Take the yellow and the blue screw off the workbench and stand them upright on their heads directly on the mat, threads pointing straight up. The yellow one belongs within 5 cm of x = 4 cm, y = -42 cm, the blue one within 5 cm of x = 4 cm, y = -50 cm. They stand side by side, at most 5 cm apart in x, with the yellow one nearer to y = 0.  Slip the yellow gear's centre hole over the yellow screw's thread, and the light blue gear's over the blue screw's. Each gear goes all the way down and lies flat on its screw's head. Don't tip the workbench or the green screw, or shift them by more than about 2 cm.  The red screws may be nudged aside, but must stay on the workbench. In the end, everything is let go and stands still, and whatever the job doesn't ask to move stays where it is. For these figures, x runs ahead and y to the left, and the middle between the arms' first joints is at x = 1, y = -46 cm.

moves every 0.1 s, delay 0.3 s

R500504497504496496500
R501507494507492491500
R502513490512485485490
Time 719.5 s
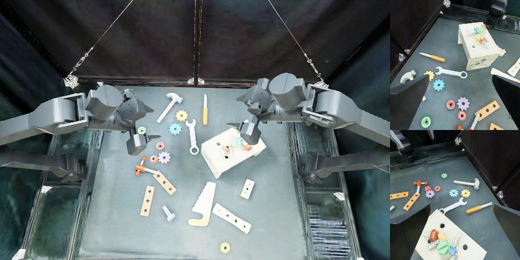C568 R530644326429564528536499593086 L472650318573565521530498405087

R503516487515481481491
R503518486517478480493
R503518486517477480495
R503518486517475480491
R503517486516475479500
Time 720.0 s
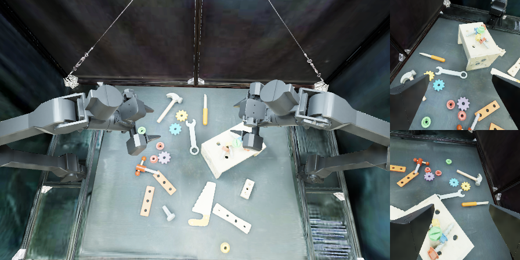C568 R531649321437574525511476597073 L472650318573565521530498405086

R503517486515474480490
R502517487514474481500
R502517487514473481491
R503517487514472481500
R503517486513472481490
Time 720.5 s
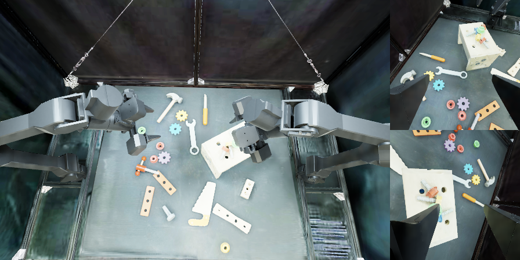C568 R533658314454586523458457580056 L472650318573565521530498405086

R502516487512472481500
R502516487511472482490
R502516487511471482500
R502516488510471482491
R503516488510471481500
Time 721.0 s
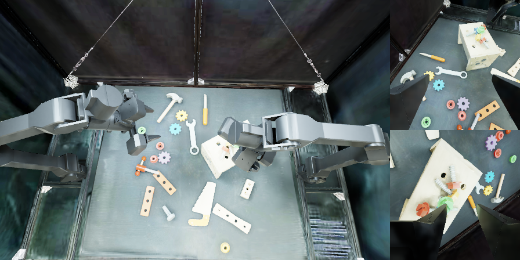C568 R534667307472593524414465538041 L472650318573565521530498405086

R502514490508475484492
R502512491507478486500
R501508493504484490500
R501505496503489493500
R500502498501495497500
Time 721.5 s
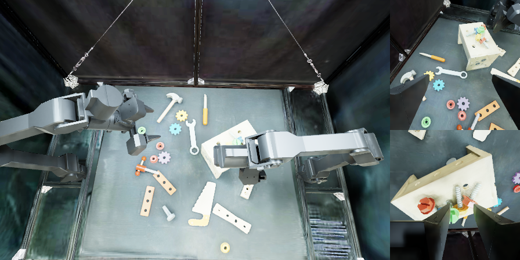C568 R536675301488595530401491487028 L472650318573565521530498405086

hold
hold
hold
R498509503
R497518506500502500500
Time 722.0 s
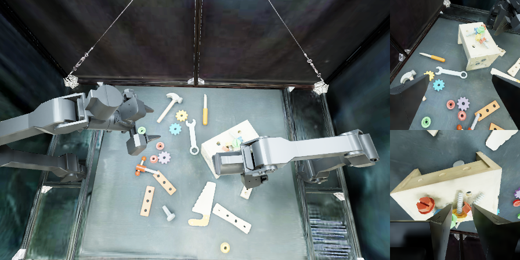C568 R536676300492595531403500474026 L472650318573565521530498405086

R498520507501502500494
R498516506501501500494
R498512504500500500494
R499508503
R500506502
R499504501
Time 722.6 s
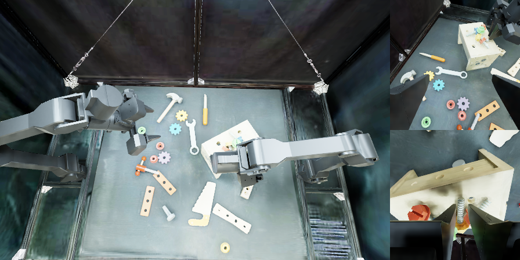C568 R535684302492594532403500476018 L472650318573565521530498405086

R499503501
R500502501
R500502501500500500491
R500501500500500500491
hold
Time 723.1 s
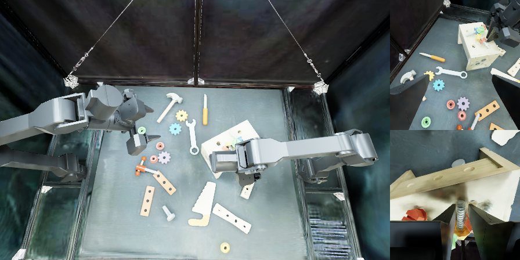C568 R535686303492594532403500476017 L472650318573565521530498405086

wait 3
R499499502500497500500
R498498503500495500500
R498497504501494500500
R498497504501494500500
R499497503500495500500
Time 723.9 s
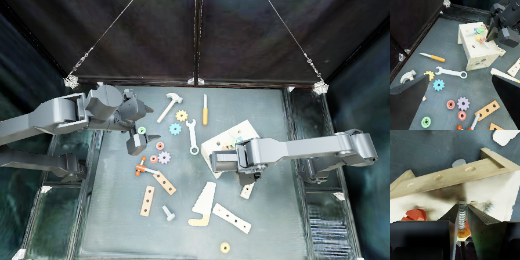C568 R535687303492594532403500474009 L472650318573565521530498405086

R498496502
R498495501
R498495501
R499495502
R499495502
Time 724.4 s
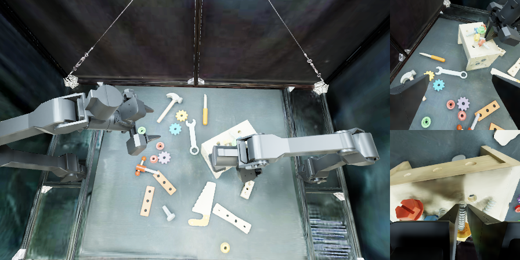C568 R533685305489594531406500467009 L472650318573565521530498405086

R499495501
R499495501
R498495501
R498495501
R499495501
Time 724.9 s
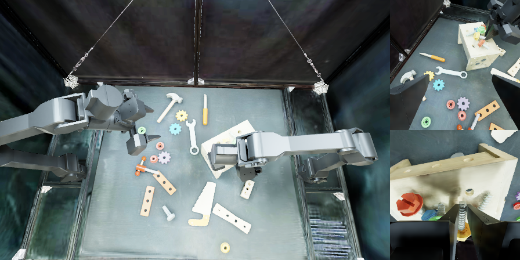C568 R533683305489594531406500467009 L472650318573565521530498405086

R499494501
R497490501500500502500
R496485499500501503500
R487489489496508512500
R478495479492513520500
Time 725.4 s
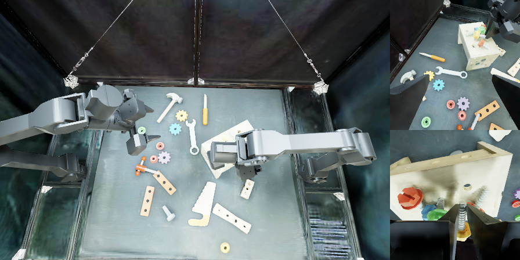C568 R532680306489594531406500467009 L472650318573565521530498405086

R473501472487518524500
R472502470485518525500
R472503470483518525500
R471503470480518525500
R471503471478517523500
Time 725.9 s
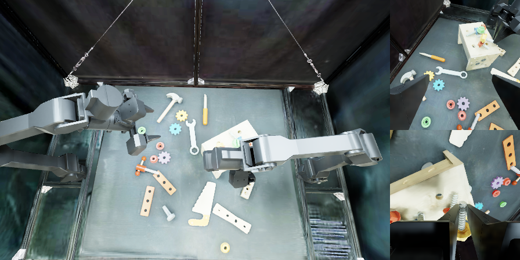C568 R523678297469592524405471487009 L472650318573565521530498405086

R471503471477516522500
R472505472475516521500
R472505473474515520500
R473506475472513519500
R473507476471512518500
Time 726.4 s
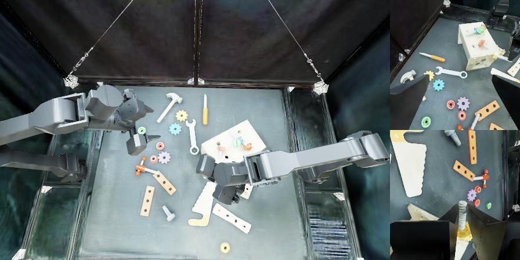C568 R509681282439579507426440531009 L472650318573565521530498405086

R473510478470511516500
R473511480469511515500
R473513484469509515500
R473516485468508515500
R474520489468506514500
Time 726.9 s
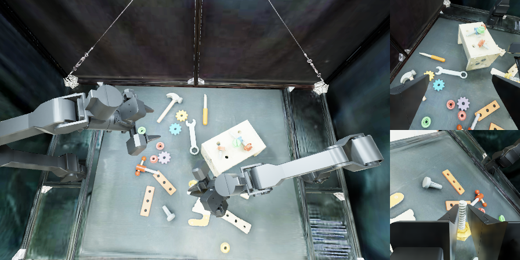C568 R496686270418556491457449575009 L472650318573565521530498405086

R475523492469505513500
R480524496476504510500
R486525497483502507500
R493520499492501503500
R497515500497501501500
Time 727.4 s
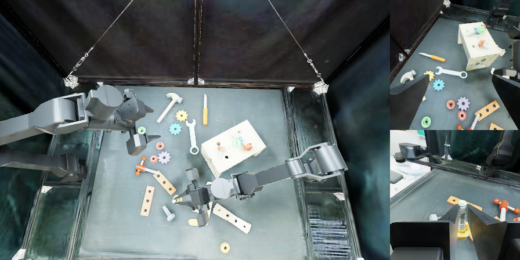C568 R484696264406528480477490597009 L472650318573565521530498405086

R499506499
hold
hold
hold
hold
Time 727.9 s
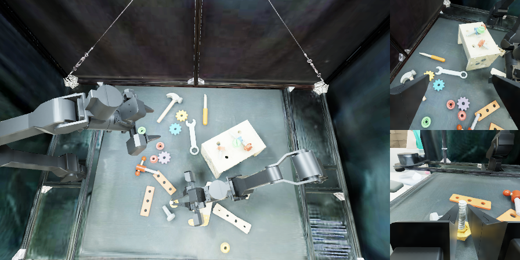C568 R481704263405522479479500598009 L472650318573565521530498405086

hold
R499501500
R499503500
R499504500
R500504500
R500505500
R500504500
R500505500
R500505499
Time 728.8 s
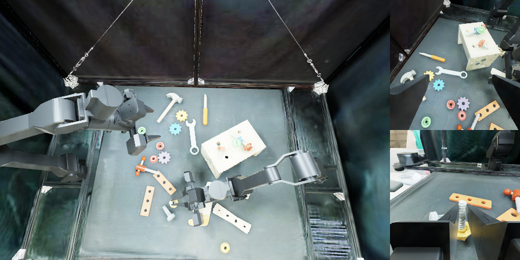C568 R481705263405522479479500598009 L472650318573565521530498405086

R500504500
R500505500
R500505500
R500505500
R500500500
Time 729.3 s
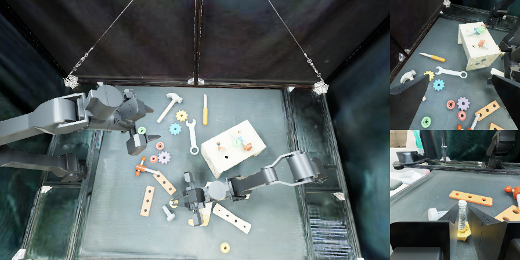C568 R481707263405522479479500598009 L472650318573565521530498405086

R500500500
hold
R500502500
R503503500
R505503501
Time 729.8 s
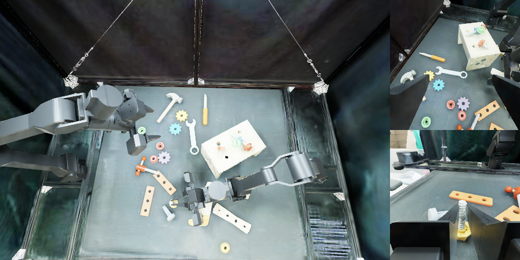C568 R481708263405521479479500598009 L472650318573565521530498405086

R506503501
R507504501
R505503501500500500522
R502501501500500500522
R500501500500500500513
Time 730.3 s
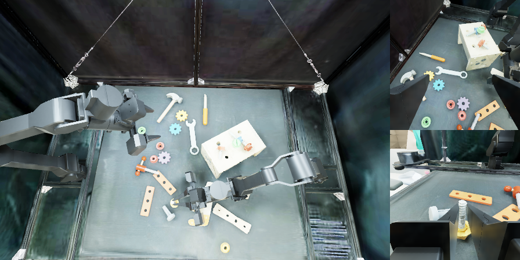C568 R482708264404521479479500598009 L472650318573565521530498405086

hold
hold
hold
hold
R508492501 L507503500494496499500
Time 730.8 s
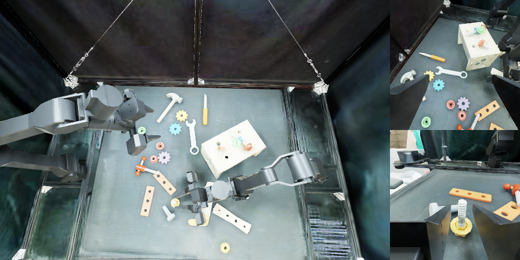C568 R483709264405521479479500598029 L472650318573565521530498405086

R518486503 L514506500488492498500
R522478502500499498505 L525510500480487496490
R520473501501499497505 L531512501475484495490
R516462496502499493500 L535514500472482496491
R513454492502498489500 L535514500471481496495
R520452493502497487500 L536513501471480497490
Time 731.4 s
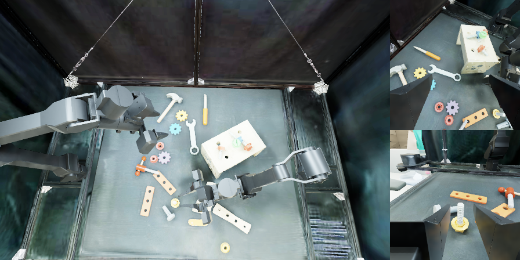C568 R489702265405522479479500598032 L479654318572567519542479412076

R527454496503497486500 L536514501471480497500
R539466503503498487500 L536514501471480498490
R547477508503500487500 L536514500471480498500
R552492513503501489500 L536514500471480499490
R553498515502501490500 L536514501471479500500
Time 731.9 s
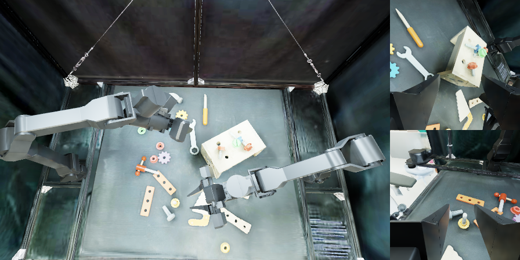C568 R499680263412541477475500597033 L497662319572569510564440452058

R554502516502501490500 L535514501471479500489
R554502516502501490500 L535514500471479501500
R554504515502501490500 L536514501471479501490
R554504515502501490500 L536514501471480502500
R547505514501501491500 L530512500475482502492
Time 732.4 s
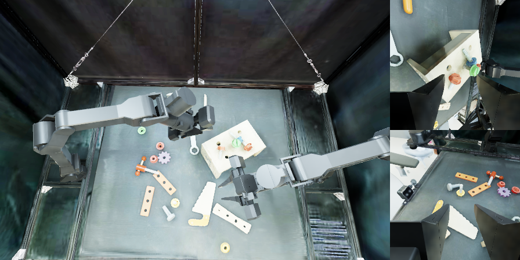C568 R525675270421558481476500597033 L514670320571571502570430511039

R539504511501501493500 L526510500479485502500
R527503508501501495500 L518506500486489502495
R519502505501501497500 L512505501490492501500
R509501502 L506502500495496500500
R503500501 L503501500
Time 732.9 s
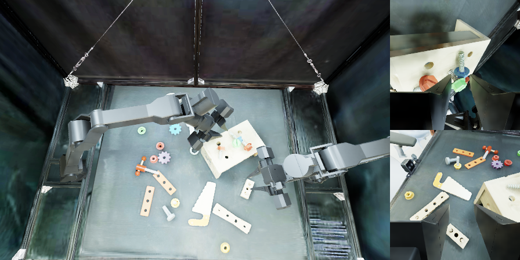C568 R547676277429569484478501598033 L529677321570571494560446560027

hold
hold
hold
hold
hold
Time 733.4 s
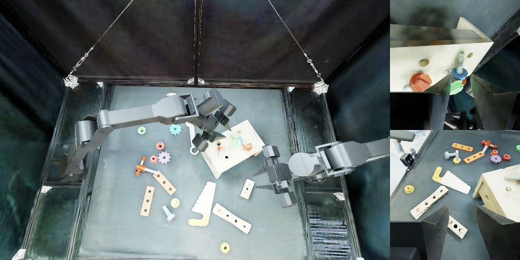C568 R551676278431570485479500598033 L532678321570571493557451566026

L507506499500502500500
L515513499
L516515499500502500494
L513513498500501500494
L509508500
L508506499
L505504500
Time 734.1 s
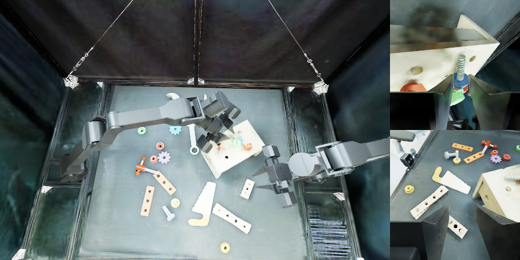C568 R551676279431570485479500598033 L536682320569572492558451565020

L504503500
L503502500
L502502500
L501502500500500500488
L500501500500500500488
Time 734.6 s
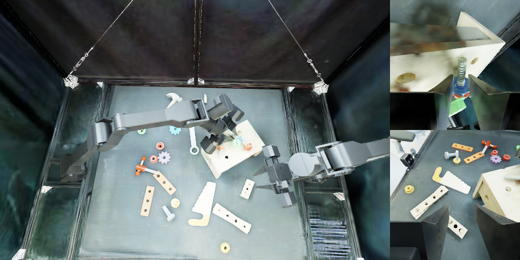C568 R551676279431570485479500598033 L539685320570571491559451564020

hold
hold
hold
hold
hold
